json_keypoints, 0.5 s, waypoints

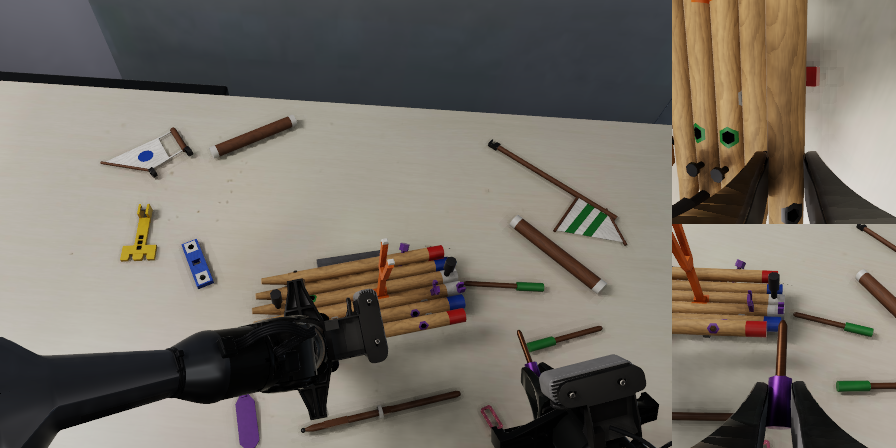R 190 -233 161, 80 25 -55, 30 -95 0, 12. L 239 19 66, 39 -6 -92, -89 -29 -36, 19. Camera -8 -31 734, 55 6 -83, 10 -99 0
{"right": {"points": [94.7, -263.1, 226.9, 185.5, -217.8, 160.9, 195.1, -248.4, 160.8]}, "left": {"points": [192.5, 25.6, 176.4, 222.2, 13.4, 59.1, 256.5, 24.4, 73.0]}}

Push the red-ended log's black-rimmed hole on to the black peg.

{"right": {"points": [94.8, -263.2, 227.0, 187.3, -223.6, 160.9, 193.3, -242.6, 160.8]}, "left": {"points": [195.4, 25.5, 174.1, 232.3, 15.8, 59.9, 250.1, 21.7, 66.9]}}
